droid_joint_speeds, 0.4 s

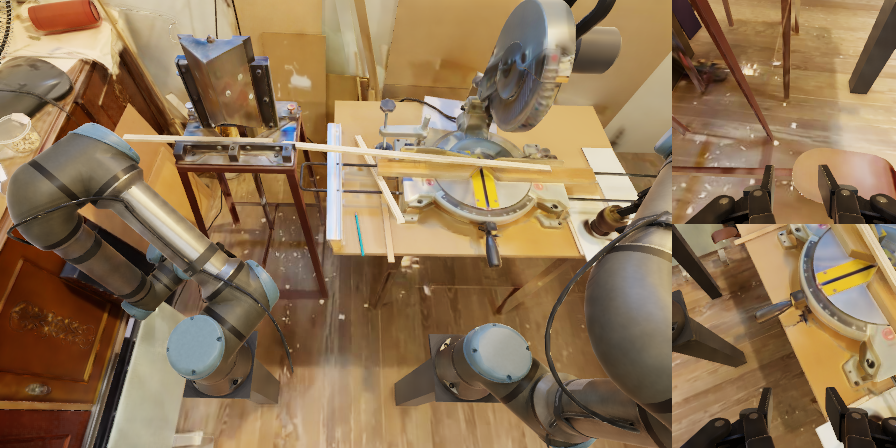R joints -133 -84 -102 -93 111 -112, 268 -609 285, 16 38 -91, 92 -39 0, 48. L joints -34 -147 -135 -20 64 146, 335 351 -238, 8 -66 -74, -99 -11 0, 41. Camera -144 33 978, 49 -1 -87, 1 -100 2

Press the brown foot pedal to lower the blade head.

[0.00, 0.00, 0.00, 0.00, 0.00, 0.00, 0.45, 0.15, -0.53, 0.13, 0.30, 0.06, 0.14, 0.54]
